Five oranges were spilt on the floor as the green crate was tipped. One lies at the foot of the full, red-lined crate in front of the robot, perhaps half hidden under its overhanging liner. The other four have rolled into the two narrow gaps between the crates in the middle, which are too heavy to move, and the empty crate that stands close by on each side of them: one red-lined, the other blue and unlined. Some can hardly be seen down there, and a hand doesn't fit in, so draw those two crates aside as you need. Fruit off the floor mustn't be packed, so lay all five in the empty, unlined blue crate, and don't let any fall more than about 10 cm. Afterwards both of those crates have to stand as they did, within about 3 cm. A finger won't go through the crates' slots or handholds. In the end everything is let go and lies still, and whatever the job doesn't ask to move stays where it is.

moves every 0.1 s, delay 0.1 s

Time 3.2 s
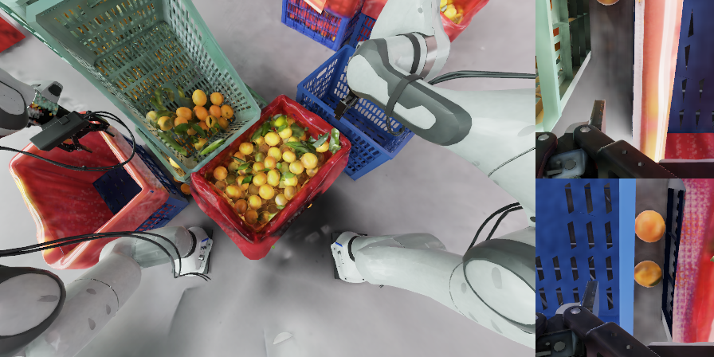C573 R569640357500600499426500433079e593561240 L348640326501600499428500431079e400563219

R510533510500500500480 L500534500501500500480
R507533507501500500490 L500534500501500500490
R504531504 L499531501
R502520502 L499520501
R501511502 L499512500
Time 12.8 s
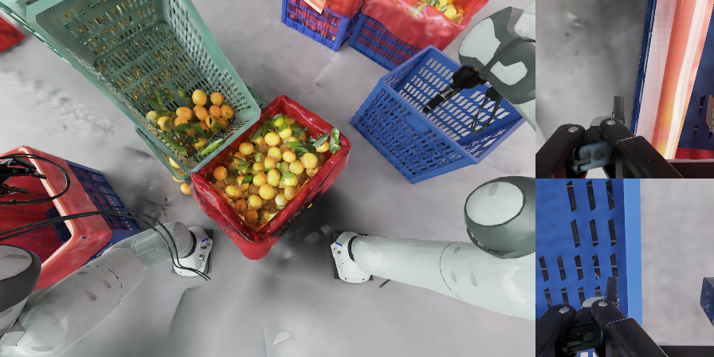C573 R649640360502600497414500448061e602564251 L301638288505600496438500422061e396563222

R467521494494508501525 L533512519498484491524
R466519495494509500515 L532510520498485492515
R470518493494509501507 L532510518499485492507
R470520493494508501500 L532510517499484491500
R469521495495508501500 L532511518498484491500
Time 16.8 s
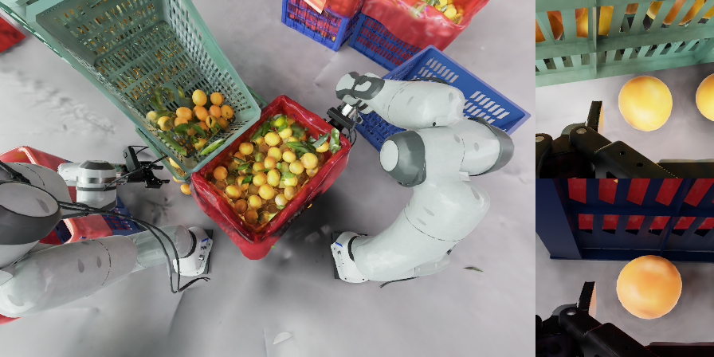C573 R564705358453574452430501571088e590587291 L370704319554580525555489417087e390562246

R499500498 L503500501
R498500497 L503500501
R498500497 L503500501
R499500498 L502500501
hold
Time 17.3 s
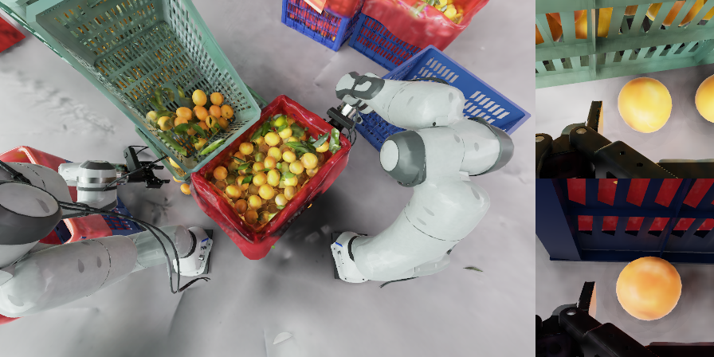C573 R563705358453574452430501571088e590587291 L370704319555580525555489417087e390562246

hold
hold
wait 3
R497510497 L504509504500500500484
R493520494 L508519507500500499484
R490531492 L510530508500500500487
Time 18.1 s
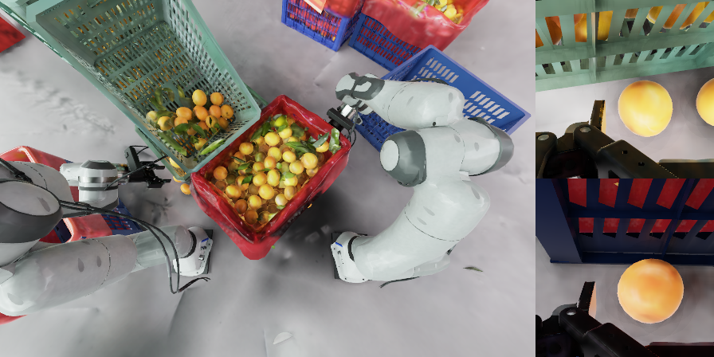C573 R562708356452573452430502572088e589588292 L372707320555579525554489417074e390563250

R490533492 L508533508
R491531493 L507532506
R492530493 L506532503
R495518496 L502519502
R497510498 L501509502
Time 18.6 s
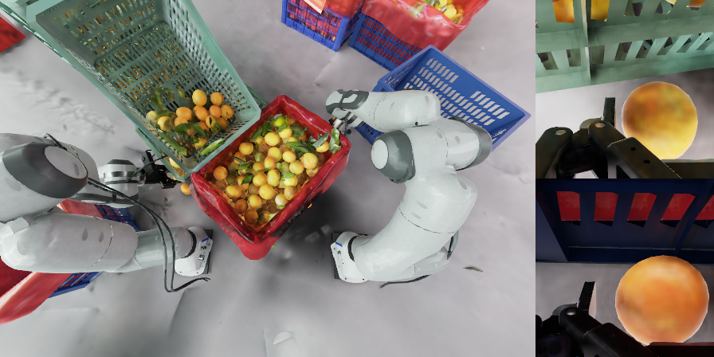C573 R558723352452573452430502571088e588592295 L376723321555580525554489417071e388568267

R498504500 L500504502
R498506499501499500460 L501506500500500500460
R499506499501499500460 L500506500500500500460
R500502500501500500460 L499501502501500500460
R500500501500500500460 L500500500500500500460
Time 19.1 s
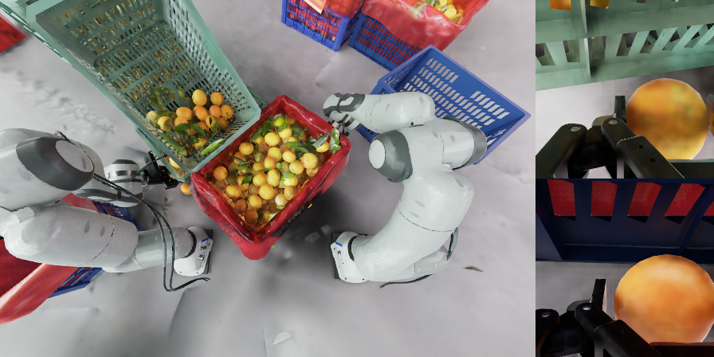C573 R557725352452574452430501571070e587593296 L376724322555580526554489417056e388569271

R501501500500499499460 L501500500500500500460
R501501500500499499460 L501500500500500500460
R504491502500500499460 L498490500500500500460
R507481505500500500460 L495479500500500500460
R509472507 L493471501
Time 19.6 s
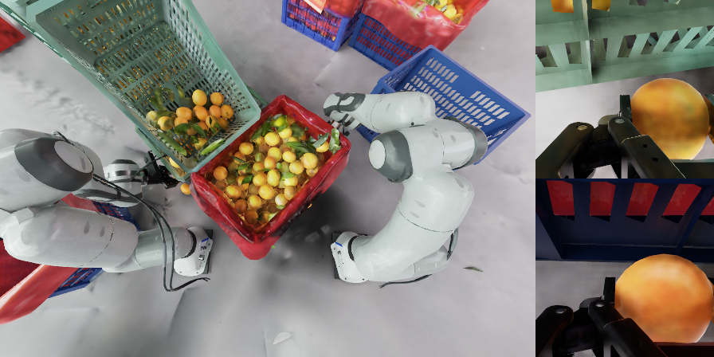C573 R558722353453574452430501571062e587592295 L375721322555580526554490417051e388568268

R508472507 L493471499
R504486504 L496485499
R501496501 L498494499
hold
hold
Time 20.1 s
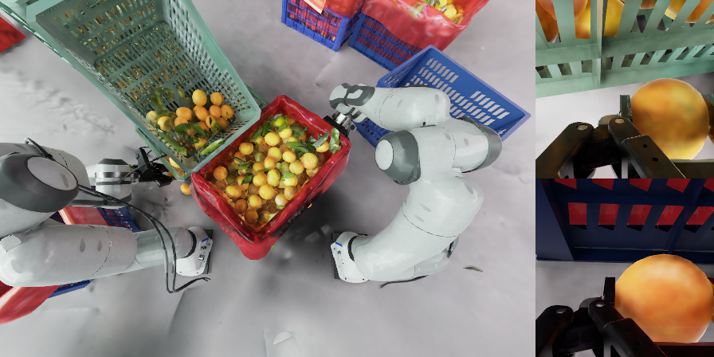C573 R560715354452574452430501571062e589589293 L374714322555580526555490417051e389565259

hold
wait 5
R501495501 L498492500
R503489503 L497484500
R509478506502498499490 L494464499
R515472508503497499490 L494452496
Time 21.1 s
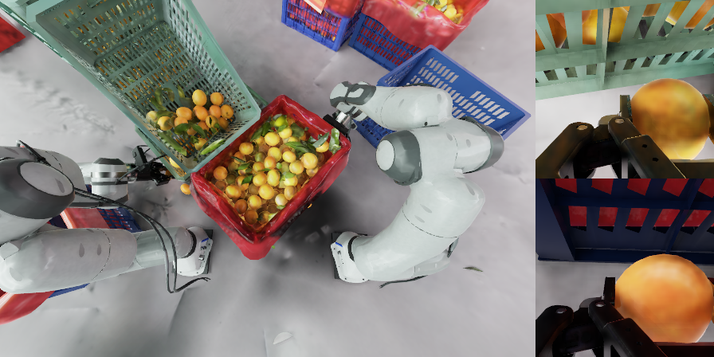C573 R561712356453574452429501571062e589588292 L373709323555580526555490417051e390564253

R519467508505496499490 L494441494
R521466508506495499490 L497442491
R524465509508493498490 L498443491
R525464509509492497490 L499443491
R527466509510491497490 L499441492
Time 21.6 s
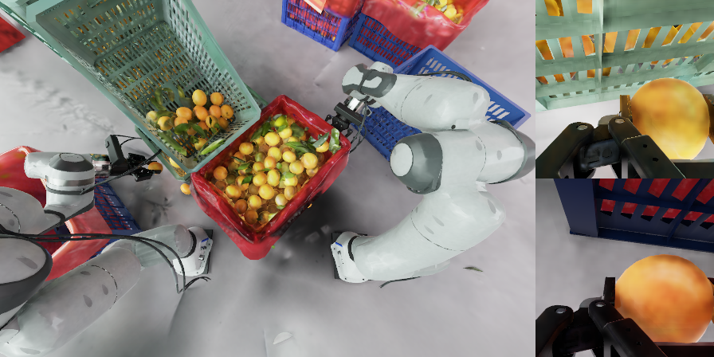C573 R571695361460581457423495563062e592581285 L370680320555579527555490417051e397563224

R528467508510491497490 L499442492
R529468508510491497490 L499442492
R529467508510491497490 L499442492
R528467509511491497490 L502442492
R528468510511491497490 L504442491500501499490
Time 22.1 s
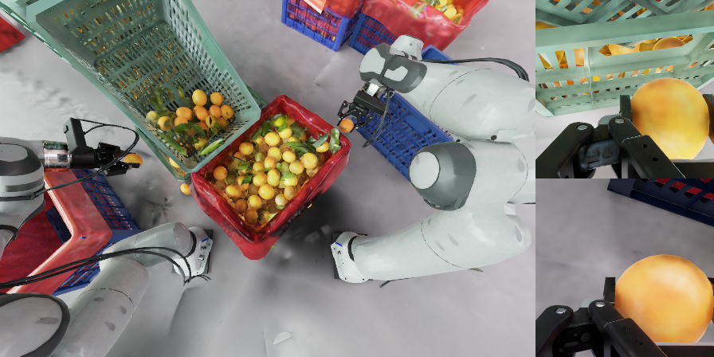C573 R587675366472591470412489546062e594573274 L370646316555579527555490417051e406568206

R528468509511491497490 L511444490
R528468509510491497490 L515445489501501498490
R528467510511491497490 L526449488502501497490
R528467510511491497490 L532452487503501496490
R529468510510491497490 L535464489503502496490
